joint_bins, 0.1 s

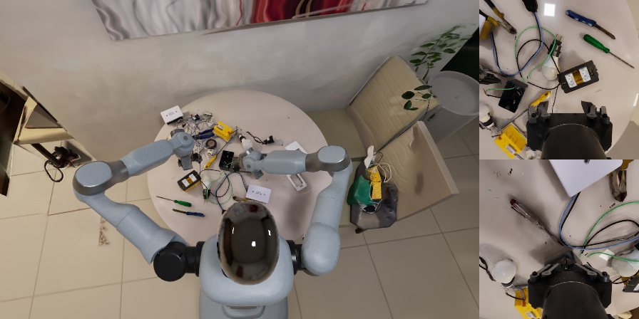R joints 23 70 -89 91 -63 27 -28, 530 40 63, 33 31 -89, -66 75 2, 5. L joints 129 39 -76 -104 9 -21 58, 490 250 170, 17 0 -99, -25 97 -4, 70. Camera -115 18 1378, 46 0 -89, -1 -100 0

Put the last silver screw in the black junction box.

129 136 129 124 130 128 120 0 128 128 128 128 128 128 128 176
